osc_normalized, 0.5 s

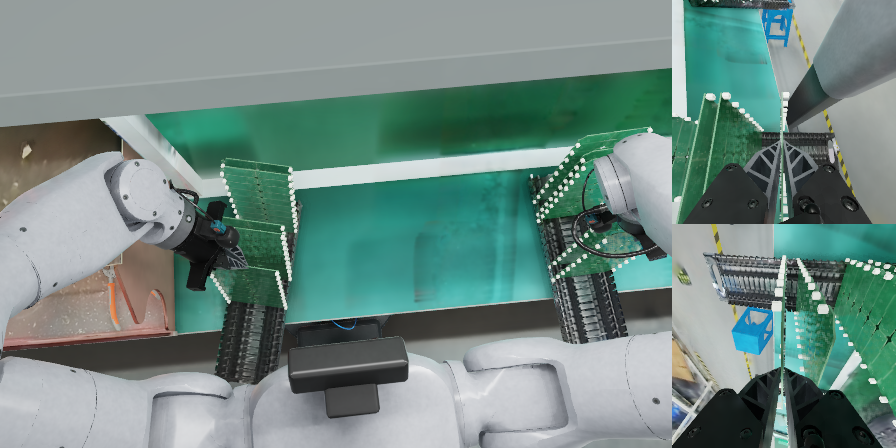R 202 -520 290, -16 -48 -86, 98 2 -19, 2. L 219 153 291, -29 -44 -85, -95 24 20, 2. Camera 97 8 1117, 21 -2 -98, -11 -99 0

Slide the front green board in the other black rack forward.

[-0.001, 0.001, -0.019, 0.000, 0.000, 0.000, 1.00, 0.000, 0.001, -0.020, 0.000, 0.000, 0.000, 1.00]
